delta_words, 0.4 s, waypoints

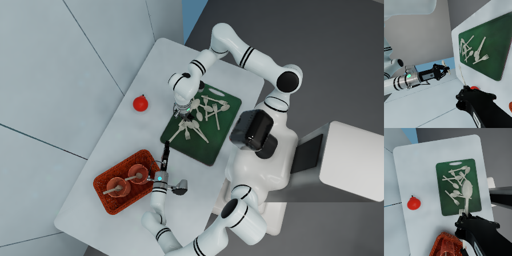R -34 1051 357, 0 100 1, 83 1 -56, 9. L -111 1071 249, 8 23 97, -24 95 -21, 1. Camera 1312, 0 96 29, 100 0 0

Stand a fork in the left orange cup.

R right 0 close 9 L left 68 up 62 near 62 tipnear 18 cw 2 tipleft 21 close 1
